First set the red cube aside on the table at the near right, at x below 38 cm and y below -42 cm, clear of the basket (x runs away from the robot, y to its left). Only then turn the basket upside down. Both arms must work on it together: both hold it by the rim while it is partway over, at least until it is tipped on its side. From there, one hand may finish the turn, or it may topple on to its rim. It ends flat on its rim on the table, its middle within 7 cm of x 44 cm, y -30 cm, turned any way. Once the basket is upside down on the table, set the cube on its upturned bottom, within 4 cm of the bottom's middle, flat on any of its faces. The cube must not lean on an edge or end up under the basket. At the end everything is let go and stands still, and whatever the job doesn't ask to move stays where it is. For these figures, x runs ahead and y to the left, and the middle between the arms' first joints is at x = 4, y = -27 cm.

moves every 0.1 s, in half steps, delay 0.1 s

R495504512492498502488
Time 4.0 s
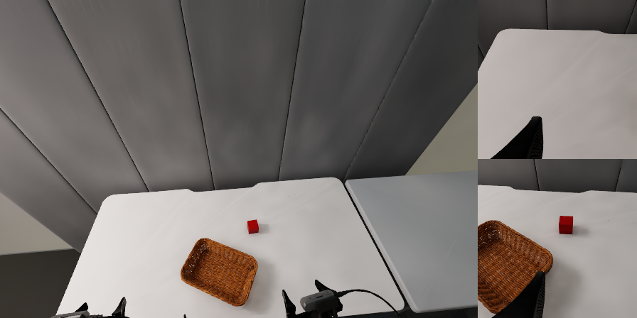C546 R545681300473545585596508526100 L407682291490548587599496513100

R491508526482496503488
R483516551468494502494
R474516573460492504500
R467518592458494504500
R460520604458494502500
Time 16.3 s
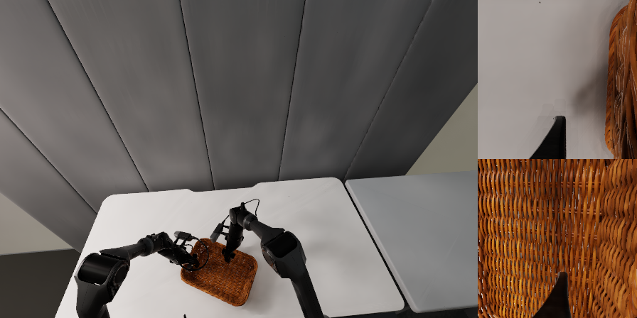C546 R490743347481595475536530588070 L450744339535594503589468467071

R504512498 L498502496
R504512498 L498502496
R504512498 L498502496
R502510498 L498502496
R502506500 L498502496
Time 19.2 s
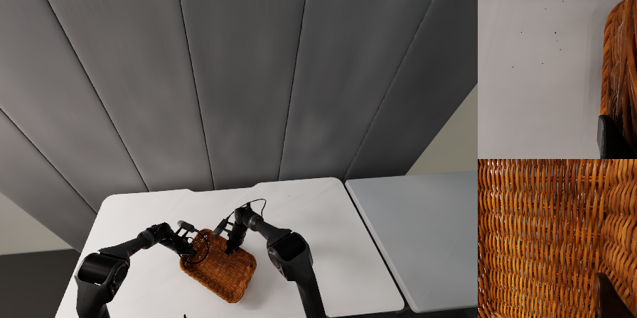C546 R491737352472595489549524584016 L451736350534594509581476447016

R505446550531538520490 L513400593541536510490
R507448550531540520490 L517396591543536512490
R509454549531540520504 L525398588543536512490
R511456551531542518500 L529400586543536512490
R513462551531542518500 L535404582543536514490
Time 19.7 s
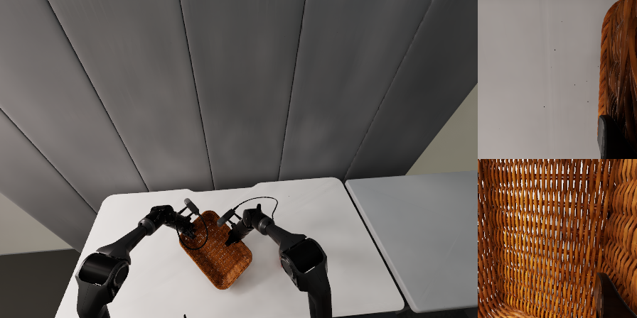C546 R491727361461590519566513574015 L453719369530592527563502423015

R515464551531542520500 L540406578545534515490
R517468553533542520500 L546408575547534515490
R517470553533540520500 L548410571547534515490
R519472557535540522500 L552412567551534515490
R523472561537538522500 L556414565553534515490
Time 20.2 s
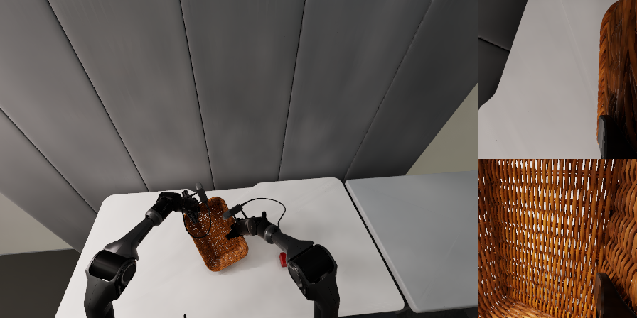C546 R494722370460578548581505559015 L460706385527585545540532414015

R528472568539536520500 L563414562555534513490
R530474570541536522500 L565416558555534513490
R532474572543534522500 L569420552557532511490
R534478572545532523500 L570426544559532511490
R538478572547526521500 L572430536562532510490
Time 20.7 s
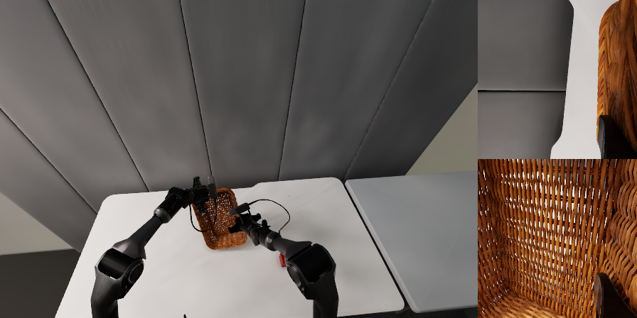C546 R499720382465557574590499543015 L470695396531570564517562424015

R542476575549524519500 L575434528564530508490
R542480569549520517500 L571446516564528506490
R540486564547518515500 L568456506564528506490
R537490552541512510500 L561470491560526505490
R534492542538508506500 L551482483556524505490
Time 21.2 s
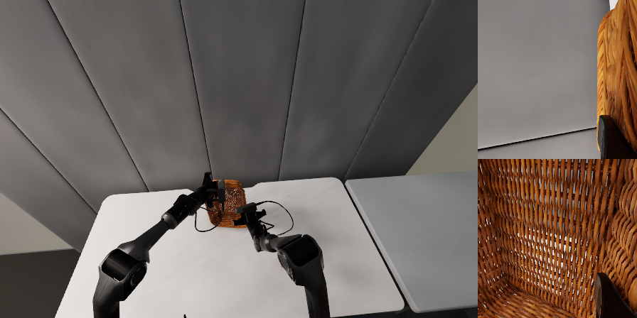C546 R507719394472529592595493531015 L482687401542542581503588453015

R524494529530506504500 L537492476546520505490
R519494523524502501500 L528500474540516506490
R511496517518500501500 L520504473530514506490
R509498513512500501500 L513504475524510505490
R505496510508500500500 L511504481514508507490
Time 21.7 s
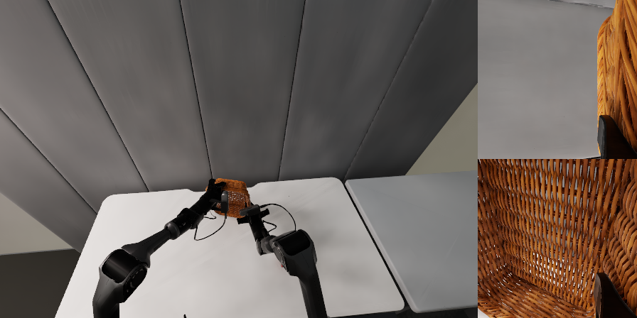C546 R510719398474515595595489528016 L486687398549521584500597475015

R506494508 L511502485508506506490
R506494508504500500490 L509502488506506506490
R506494508 L509502488506504506490
R506494508504500502504 L509502488504504506490
R506494508 L509502488504504506490
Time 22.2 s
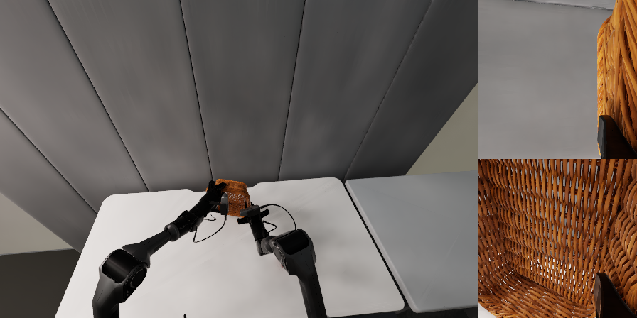C546 R510720398474515595595489528016 L486687397550520585500597477015

R504494508 L509502488504504506490
R506494506502502500490 L509502490502504506490
R506492506 L508500492502504504490
R506492506502502500504 L508500492
R506492506 L506500492
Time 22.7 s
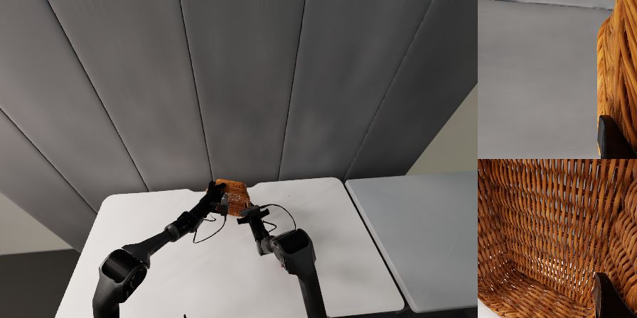C546 R510720398473515595595489528016 L486687397550519585499598479015

R511492485494500500540 L506500492
R516490463486498497540 L506500494
R526490423468496496540 L500502492502502498490
R524498387454490493540 L490506493504498494490
R539510370442492493529 L487510479513500491490
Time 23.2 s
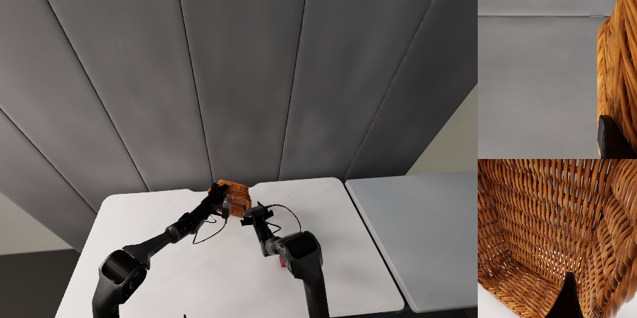C546 R515717390474527593595491530076 L488687394553518583493598483015

R556520365436496492513 L488514467519502489490
R569532372434502492500 L484520459523504487490
R575538378434506490500 L483522455523504487490
R577540382434510490500 L484520463519502489490
R577540384435512488500 L485518475513502491490
